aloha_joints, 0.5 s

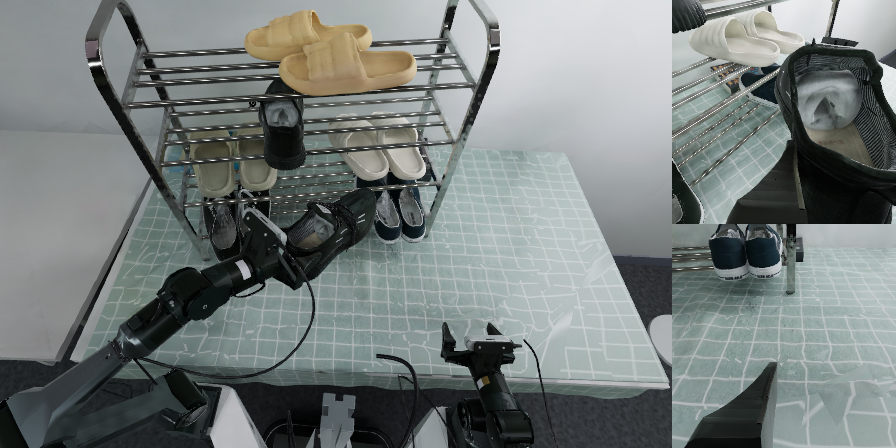R joints 6 0 1 -4 24 4, 172 -294 119, 92 4 -39, 4 -100 0, 95. L joints -38 52 -52 -9 24 3, 241 78 322, 66 -63 -41, -67 -74 4, 72. Camera -113 10 907, 57 1 -82, 5 -100 3
[-0.672, 0.902, -0.907, -0.150, 0.421, 0.050, 0.76, 0.102, -0.002, 0.024, -0.062, 0.415, 0.077, 1.00]

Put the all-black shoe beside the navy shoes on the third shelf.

[-0.978, 1.047, -1.294, 0.778, 0.669, -0.821, 0.35, 0.102, -0.002, 0.024, -0.062, 0.415, 0.077, 1.00]
